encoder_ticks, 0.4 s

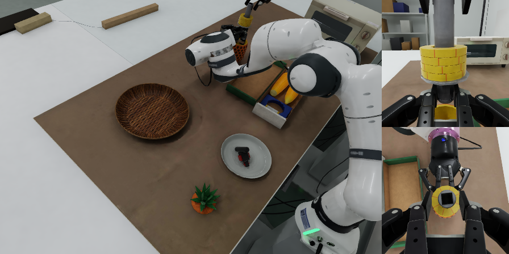R joints 0 34 26 -68 17 116 -69, 694 -14 276, 3 57 -82, 100 -6 0, 42. L joints -17 50 4 -78 -98 94 127, 694 -13 164, -4 -100 0, -100 4 0, 25. Camera 237 973 761, 33 -52 -79, -74 -66 13
2048,2434,2343,1271,2241,3369,1264,42,1858,2614,2088,1156,932,3122,3488,25

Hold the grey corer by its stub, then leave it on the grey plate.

2022,2404,2343,1272,2248,3328,1256,44,1858,2614,2087,1157,932,3120,3488,0
